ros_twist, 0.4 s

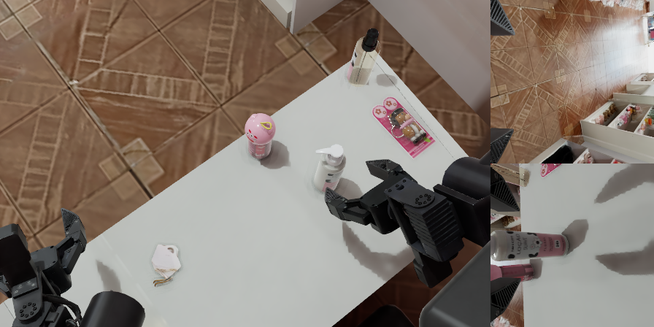R 344 -127 123, 64 -5 -77, 7 100 -1, 79. L 593 336 169, 79 -21 -58, -25 -97 0, 103. Camera 171 231 1209, 27 -20 -94, -61 -79 0

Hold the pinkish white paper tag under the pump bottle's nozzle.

right_twist: {linear: {x: -0.002, y: 0.001, z: 0.003}, angular: {x: 0.00, y: 0.00, z: 0.00}}
right_gripper: {position: 0.080}
left_twist: {linear: {x: 0.000, y: 0.000, z: 0.000}, angular: {x: 0.00, y: 0.00, z: 0.00}}
left_gripper: {position: 0.103}
